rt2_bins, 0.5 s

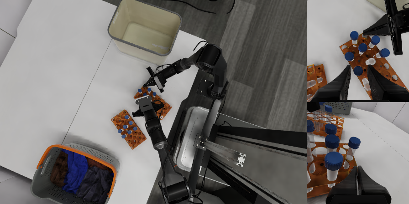R 384 -178 71, 62 67 -40, 78 -55 28, 0. L 333 -74 134, 36 -41 -84, -75 -66 0, 31. Camera 270 8 1033, 3 -12 -99, -92 -39 1

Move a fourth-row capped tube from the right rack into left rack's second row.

0 128 128 128 128 128 127 255 129 128 110 128 128 128 179
